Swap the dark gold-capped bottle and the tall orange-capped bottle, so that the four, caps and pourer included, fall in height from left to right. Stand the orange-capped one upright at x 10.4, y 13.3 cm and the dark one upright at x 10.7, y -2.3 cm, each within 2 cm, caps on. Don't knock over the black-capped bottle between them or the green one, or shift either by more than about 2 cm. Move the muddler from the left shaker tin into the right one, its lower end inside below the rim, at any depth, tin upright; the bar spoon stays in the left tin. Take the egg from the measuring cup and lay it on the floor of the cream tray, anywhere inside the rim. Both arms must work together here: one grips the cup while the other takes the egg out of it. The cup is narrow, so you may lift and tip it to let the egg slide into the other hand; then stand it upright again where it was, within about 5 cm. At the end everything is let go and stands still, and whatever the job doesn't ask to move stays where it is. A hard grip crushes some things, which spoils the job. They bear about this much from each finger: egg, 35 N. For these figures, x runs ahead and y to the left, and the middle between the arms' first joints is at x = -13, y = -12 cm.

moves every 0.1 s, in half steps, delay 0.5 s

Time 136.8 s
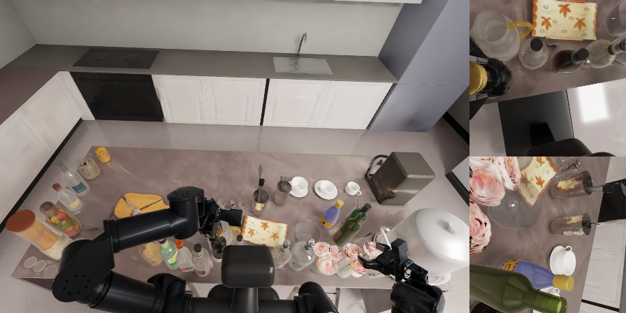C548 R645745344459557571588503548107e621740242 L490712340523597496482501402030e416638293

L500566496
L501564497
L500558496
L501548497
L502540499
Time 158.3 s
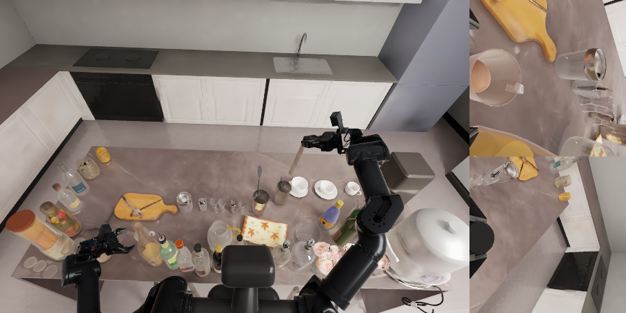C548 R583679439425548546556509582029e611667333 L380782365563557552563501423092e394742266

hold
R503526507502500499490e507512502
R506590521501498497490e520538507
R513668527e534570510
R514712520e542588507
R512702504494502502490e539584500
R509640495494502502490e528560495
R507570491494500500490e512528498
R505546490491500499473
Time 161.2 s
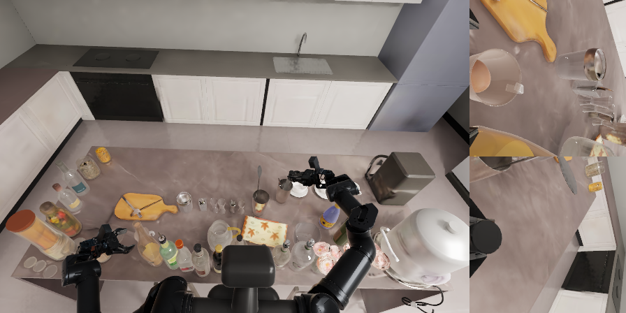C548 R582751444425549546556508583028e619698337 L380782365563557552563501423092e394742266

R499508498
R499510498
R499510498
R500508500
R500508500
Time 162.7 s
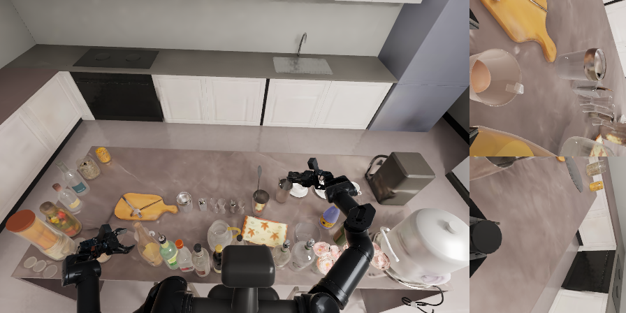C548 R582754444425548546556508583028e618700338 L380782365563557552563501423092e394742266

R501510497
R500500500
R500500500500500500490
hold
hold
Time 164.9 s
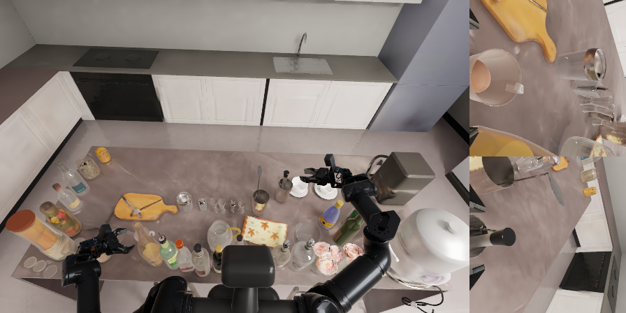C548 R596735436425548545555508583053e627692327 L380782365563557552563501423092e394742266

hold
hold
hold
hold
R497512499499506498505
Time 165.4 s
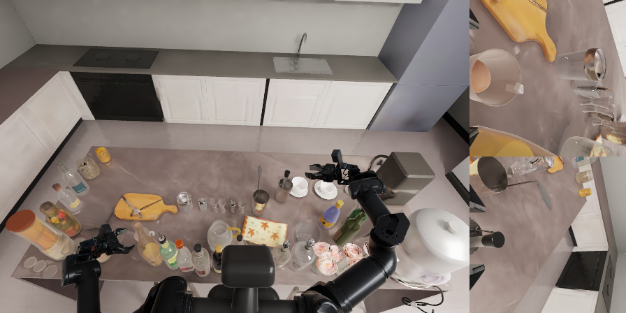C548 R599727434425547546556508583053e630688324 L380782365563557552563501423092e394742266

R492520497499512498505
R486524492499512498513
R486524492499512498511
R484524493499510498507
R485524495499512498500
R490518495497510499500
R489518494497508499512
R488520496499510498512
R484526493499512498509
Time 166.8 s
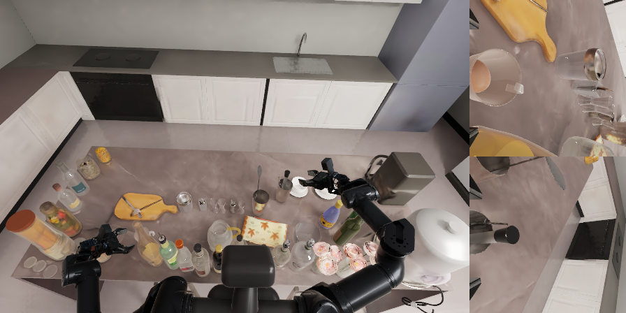C548 R594739433440552561573505568079e634690317 L380782365563557552563501423092e394742266

R484530491497512499508
R484530493497512499500
R486532492497512497500
R489524494497508499500
R489524494497506499512
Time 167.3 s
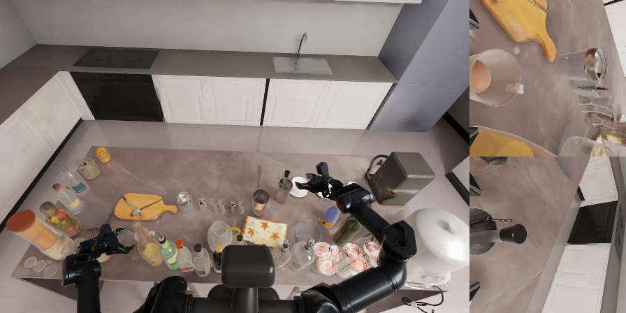C548 R592743432447552567579503561086e635691315 L380782365563557552563501423092e394742266

R490528495499510498512
R484530493499510498509
R484532493497510499500
R487532494497510499500
R483532494499508498500
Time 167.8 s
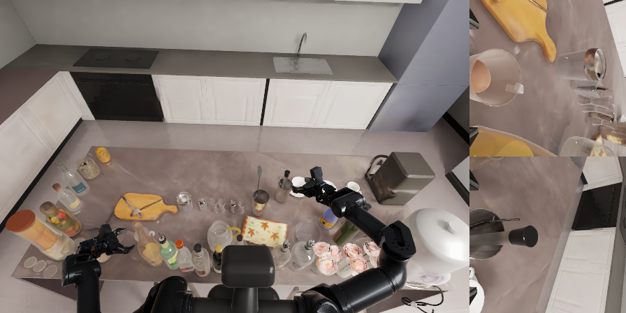C548 R589750431456554571586502551094e636692315 L380782365563557552563501423092e394742266

R485524495
R490524495498502501500
R495524498
R492528497498502501500
R493526498
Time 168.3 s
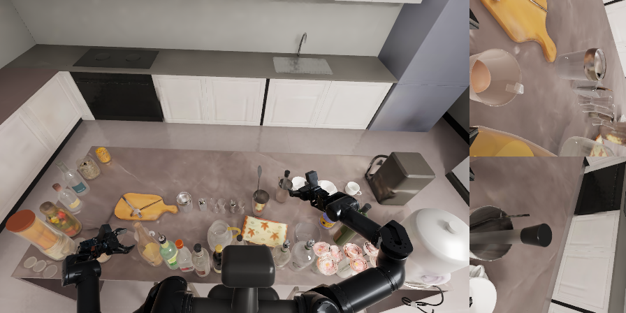C548 R587756431464555575590500543103e636694315 L380782365563557552563501423092e394742266

R493522498500502500500
R497520499
R495520498
R495518498498502501500
R496516500
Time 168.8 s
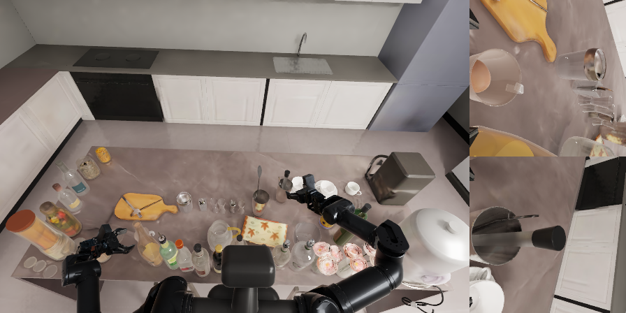C548 R585762430466556576591500540103e635695317 L380782365563557552563501423092e394742266

R496514500
R497512499
R500510500
R498510501
R498510501
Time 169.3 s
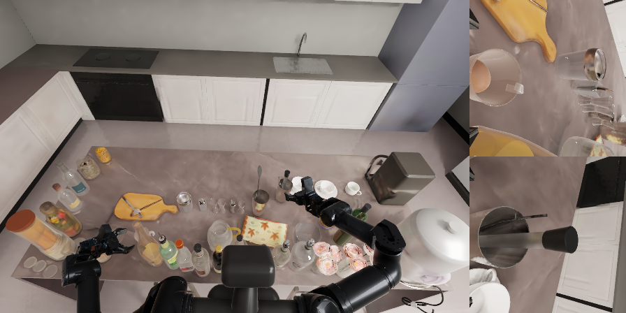C548 R585765430468556577592500539103e635697318 L380782365563557552563501423092e394742266

R498510501
R501510502
R501510502
R498512501
R498510501
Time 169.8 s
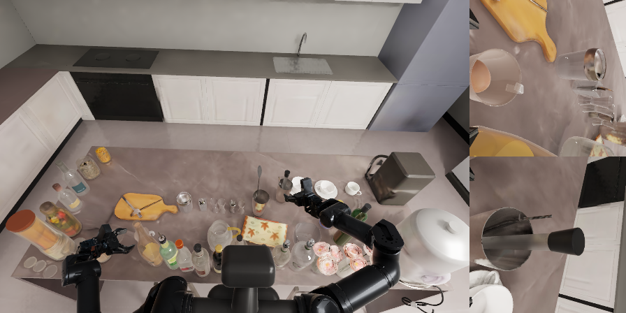C548 R585767429468556576592501539103e634697318 L380782365563557552563501423092e394742266

R498510501
R500510500
R498510501
R498508501
R498506501
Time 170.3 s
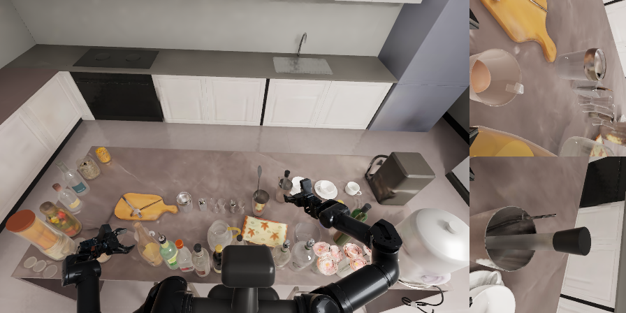C548 R585769430468556576592501538103e634698319 L380782365563557552563501423092e394742266

hold
hold
hold
hold
hold
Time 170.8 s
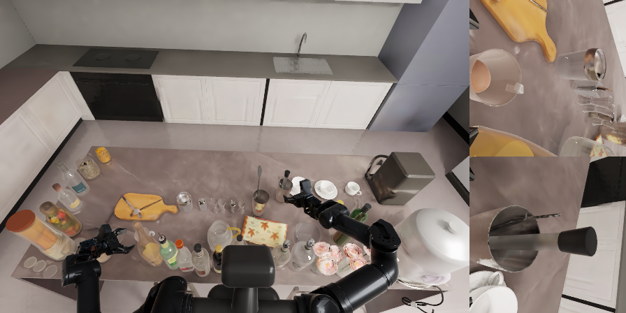C548 R585771430468556576592501538103e634699320 L380782365563557552563501423092e394742266

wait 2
R495506510
R492512518
R491514516
R490514519
R489512521
R489512521
R490510519
R493510516
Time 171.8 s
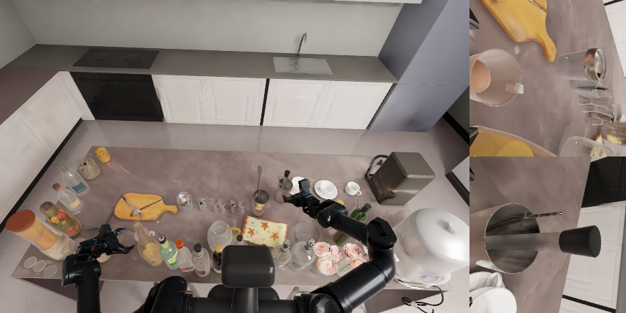C548 R584773432468556576592500539103e632699322 L380782365563557552563501423092e394742266

R492508514
R492508514
R492506514
R494504513
R494504511
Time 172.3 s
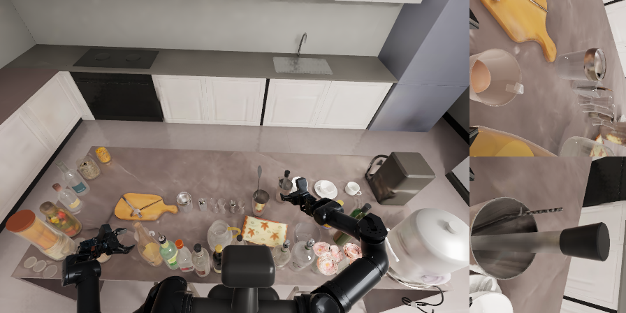C548 R582776437468556576592500539103e628701327 L380782365563557552563501423092e394742266

R494504511
R495504508
R497502508
R495502508
R495500508
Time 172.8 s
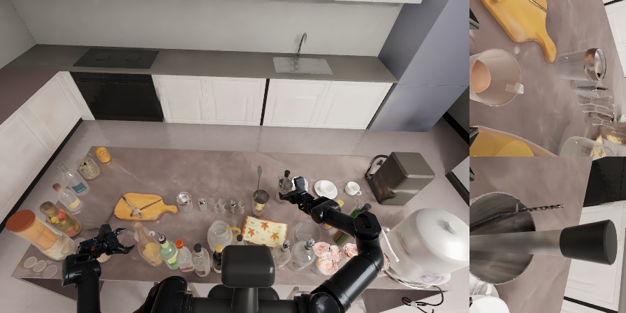C548 R581779440468556576592500539103e626702330 L380782365563557552563501423092e394742266

R496500506
R497500508
R497502508
R495502508
R496502506
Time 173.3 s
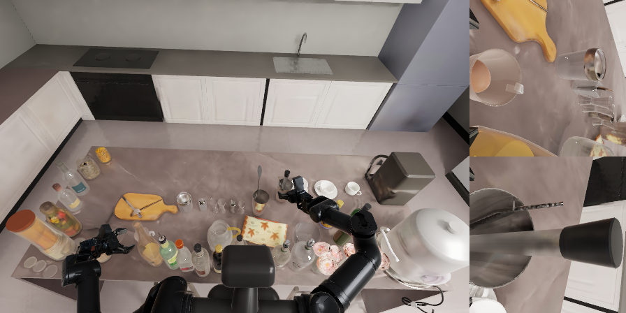C548 R580780441468556576592500539103e624703332 L380782365563557552563501423092e394742266

R496500506
R497500508
R497500508
R496500506
R497500503500502500460
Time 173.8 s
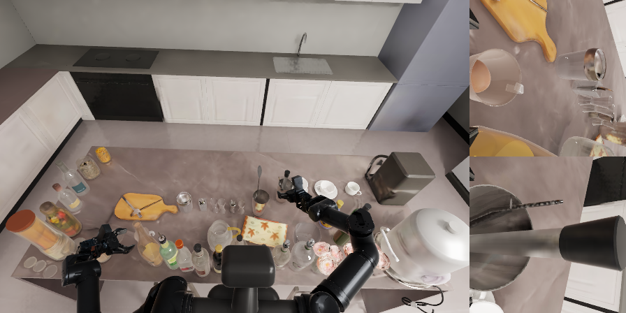C548 R579781443468556576592500539103e623704333 L380782365563557552563501423092e394742266

R497498503500502500460
R496496501500500500460
R498498501500500500460
R498498501500500500460
R498496501500500500460
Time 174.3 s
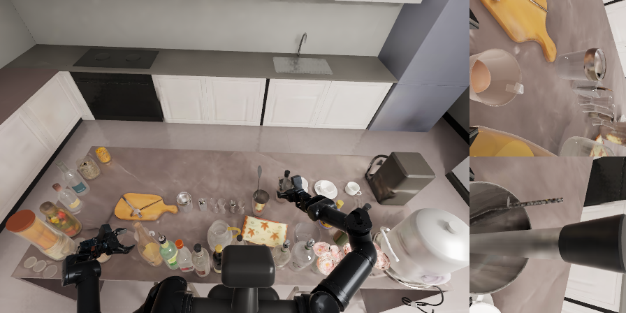C548 R579782444468556576592500538099e622704334 L380782365563557552563501423092e394742266

hold
hold
hold
hold
R497494499
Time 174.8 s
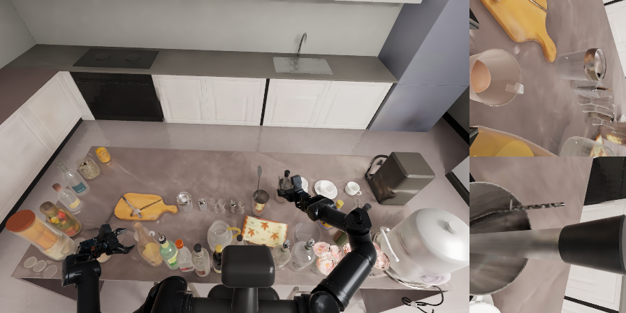C548 R579782444469556576592500538081e622704334 L380782365563557552563501423092e394742266

R497490499
R499490496
R500492496
R498494494
R499496496
R501496497
R501494497
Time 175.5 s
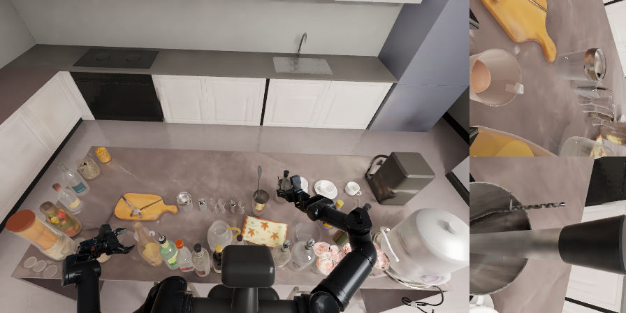C548 R578781443468557576592500538081e622704334 L380782365563557552563501423092e394742266

R501496497
R500498496
R500498496
R500498496
R501498497
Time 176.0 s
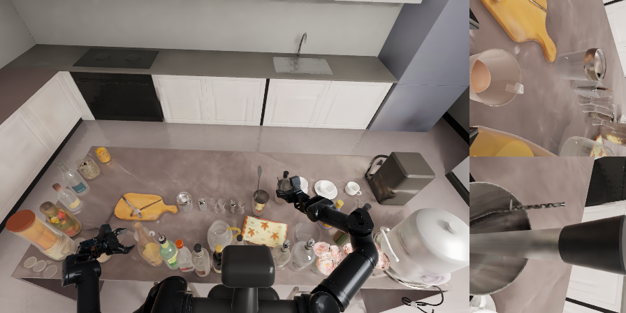C548 R577781442468557576592500538081e623704333 L380782365563557552563501423092e394742266

R501498497
R502500499
R503502501
R505502502
R505502502
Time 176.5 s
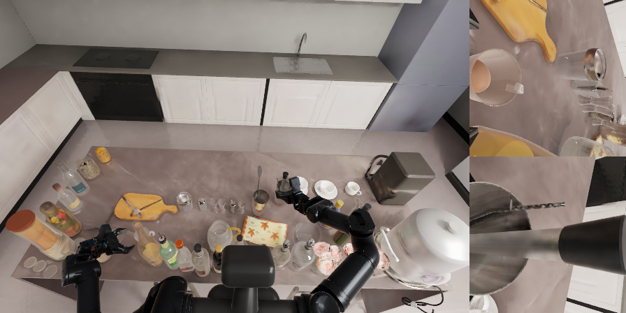C548 R576781440468557576592500538081e623704332 L380782365563557552563501423092e394742266

R503500503
R503500501
hold
hold
R503502501500500500521
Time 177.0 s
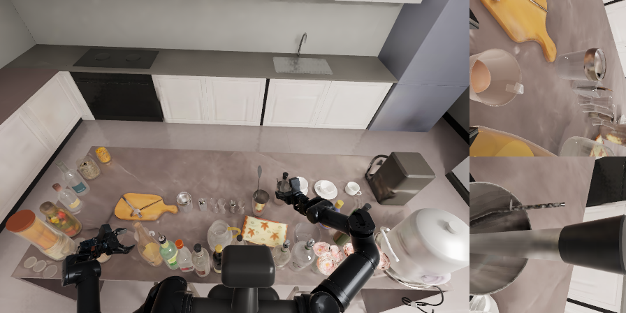C548 R576781440468557576592500538081e623704332 L380782365563557552563501423092e394742266

R503500501500500500521
R500500500500500500519
R499502498500500500506
hold
hold
hold
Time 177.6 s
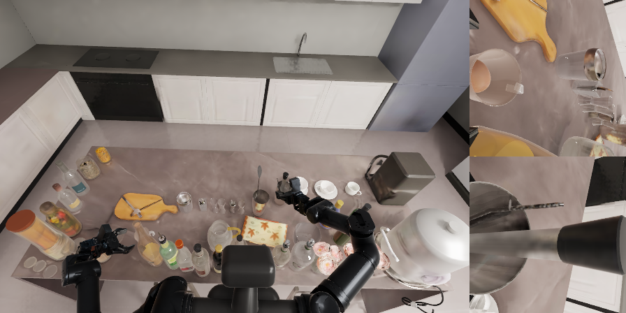C548 R576781440469556576592500538089e624704332 L380782365563557552563501423092e394742266

R505494485
R509484475
R522464457
R528450444
R527426449501500502490
R523408459501500502490
R515392479504502500478
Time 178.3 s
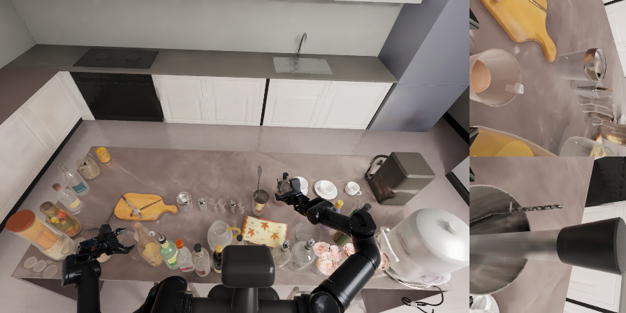C548 R577780438468556576592500538102e626702329 L380782365563557552563501423092e394742266

R507384495504502500483
R502382499503500501475
R503382501504500500483
R503400503504500500481
R501416502504500500489
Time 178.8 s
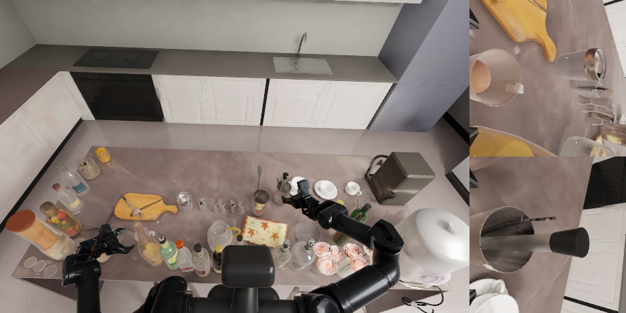C548 R582766426468557575592500538091e635697317 L380782365563557552563501423092e394742266

R503452501503500501494
R501480502
hold
hold
hold
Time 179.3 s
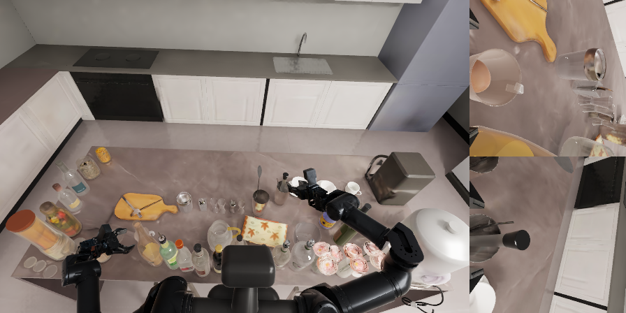C548 R582742425468557576592500538058e637690311 L380782365563557552563501423092e394742266

R496494506503498497500e498496505
R476476520511494485500e486484520
R442452538524486469500e472466543
R401424549537476458500e454448559
R365400550549468449500e437434570
R331380540559462443500e420422570
R296370517565458442500e403414566
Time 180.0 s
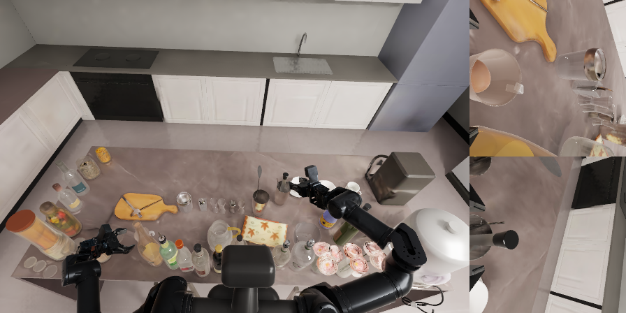C548 R582737426469555577592497539055e636688312 L380782365563557552563501423092e394742266

R268372488571452445500e389410556
R254386452572446448500e379412543
R256412419569442452500e375418527
R270440394562442456500e377428516
R300470383554448462500e386440504
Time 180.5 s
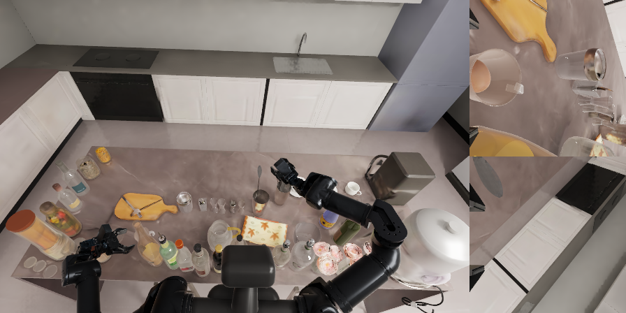C548 R547710438468528590564436543055e619672326 L380782365563557552563501423092e394742266

R340494386544454470500e402454497
R385510408530464478500e425468495
R435512444516478485500e455482494
R475506475506492493500e481492497
R496502495
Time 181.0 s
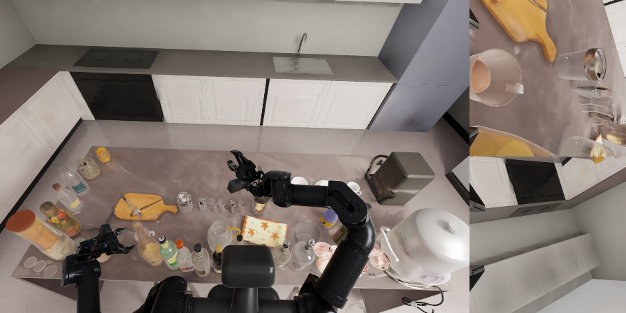C548 R494689421434498575519403514055e595655334 L380782365563557552563501423092e394742266

hold
hold
hold
L506512504
L513526510
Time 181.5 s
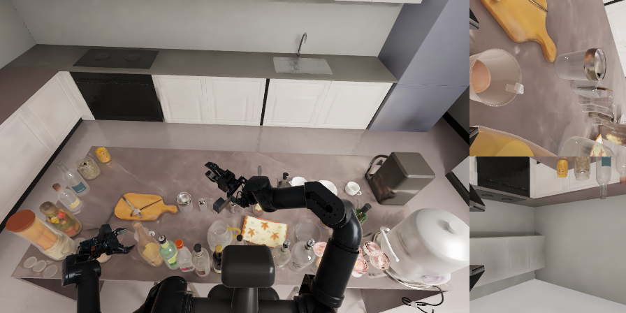C548 R474689405419495559504400497055e581648334 L380782365563557552563501423092e394742266

L521544515
L525554520
L528558521
L525552520
L518534514
L515526511
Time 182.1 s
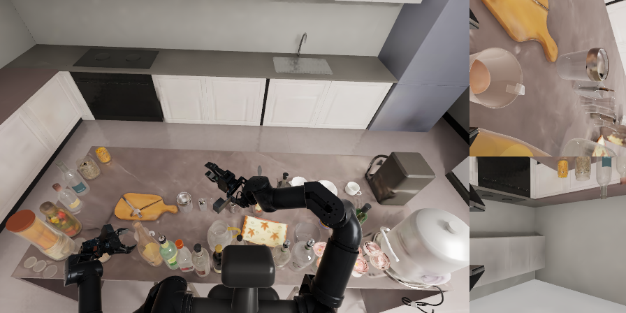C548 R473689405419495559504400497055e581648334 L381786367563557553564501423092e395744268

L513526510
L513526510
L510522509
L509516507
L506510504
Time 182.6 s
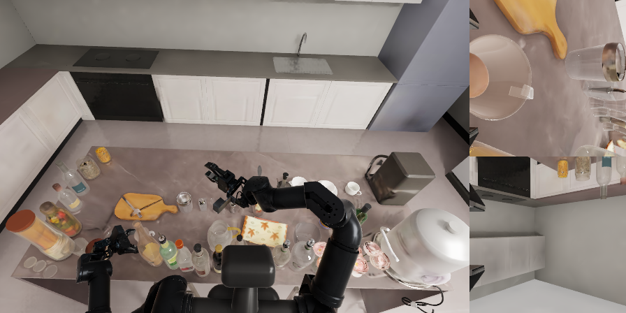C548 R473689405419495559504400497055e581648334 L386797371563557552564501423092e397748271

L506510504
L506512504
L506514504
L507514506
L506510504
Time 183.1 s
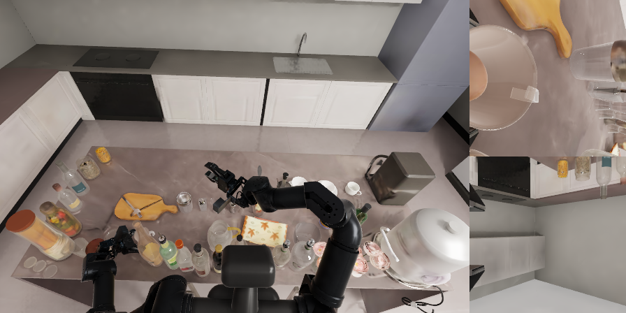C548 R473689405419495559504400497055e581648334 L389802373563557552563501423092e398750274

L503504501499500498460
L500502500499500498460
L502502499500500500460
L502502499500500500460
L502502499500500500460
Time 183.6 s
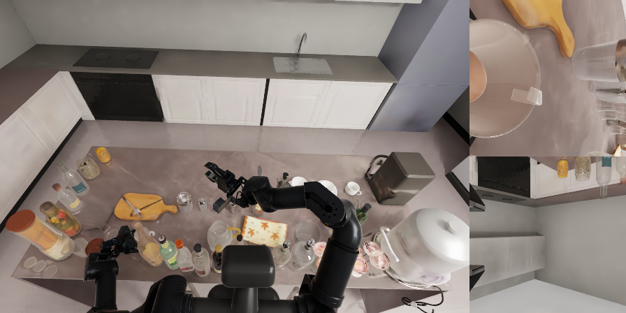C548 R473689405419495559504400497055e581648334 L390804374563557552563501423092e399750275

L500502500500500500460
hold
hold
hold
hold
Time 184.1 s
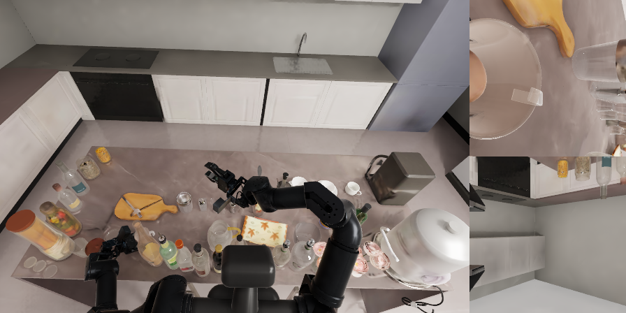C548 R473689405419495559504400497055e581648334 L390805374563557552564500423066e399750275

L499480498
L499460498
L497420503
L496394506
L497382520509502512490
L498384533512504521490
L500386549517504528490
L500392560521504532490
L503396563523506532490
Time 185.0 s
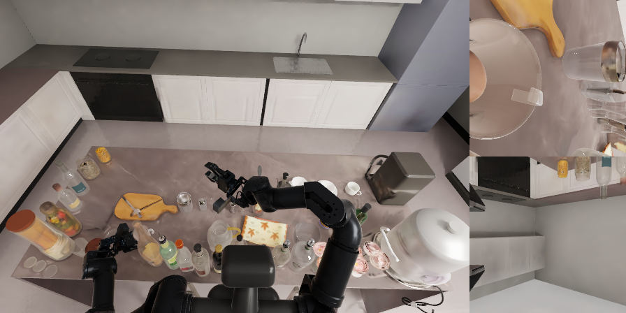C548 R473689405419495559504400497055e581648334 L391795374564557552564499423066e397748272

L505398567524506534490
L504398569524506534490
L507398568524508534490
L507400566524506534490
L507402566524506534490
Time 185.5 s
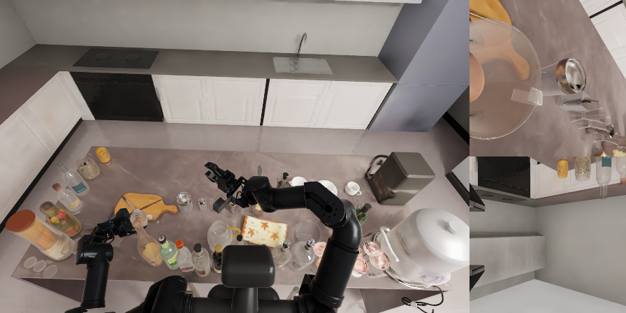C548 R473689405419495559504400497055e581648334 L391767386551563559559524423066e391739273

L508402565522506534490
L510400565522506534490
L518400562522506534490
L523400560522506534490
L539402556520506535490
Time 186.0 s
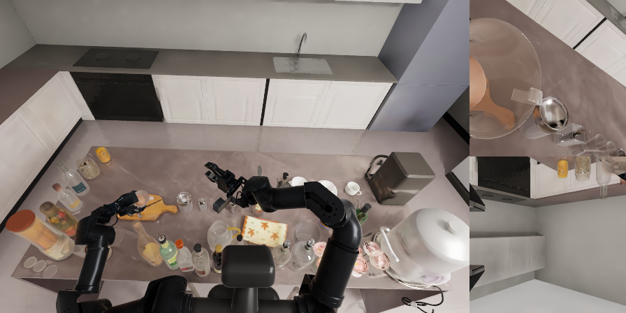C548 R473689405419495559504400497055e581648334 L391746401536563569546552428066e386729281

L551404549518506536490
L570414537515506533490
L584422527512504530490
L584446512507504523490
L579460504505504517490
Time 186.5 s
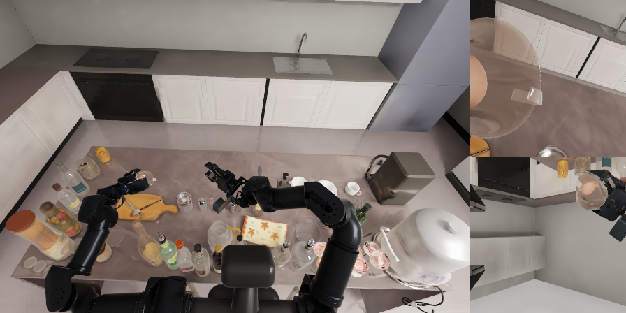C548 R473689405419495559504400497055e581648334 L396719419520556581522578441066e382706290

L574468501502504512490
L552474501503504507490
L553476499503502507490
L564478494501500508490
L583470491504504509490
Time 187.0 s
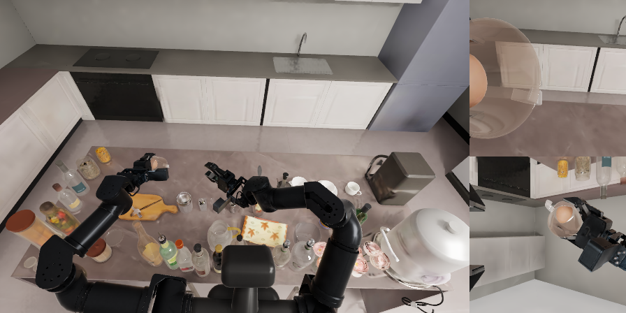C548 R473689405419495559504400497055e581648334 L411704425510551585503586448066e385681295

L556480495502504506490
L556484495500504506490
L564480494500500506490
L581472492503502507490
L558480495502504506490
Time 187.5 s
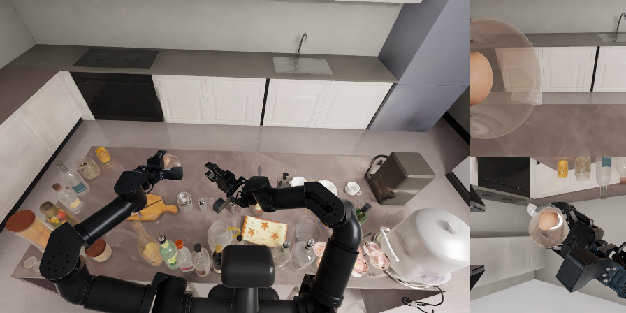C548 R473689405419495559504400497055e581648334 L427697424507550586497587450066e390670300

L552484495502504506490
L547486494
L554484494502502506490
L541486495e526472511
L537488496500504504490
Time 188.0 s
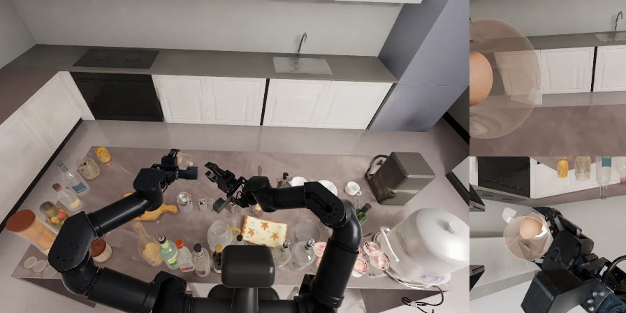C548 R473689405419495559504400497055e581648334 L440694423505550586493586450066e396662304

L526488496
L523488498
L521490498
L521492498503500503490
L521492498
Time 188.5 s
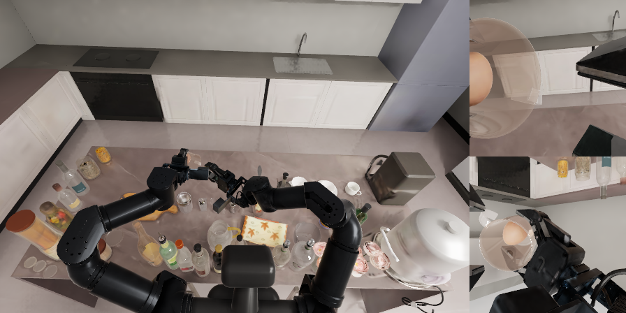C548 R473689405419495559504400497055e581648334 L450692422503550586490586450066e401656308

L525494497
L518494497
L512494498
L508496499
L506496500
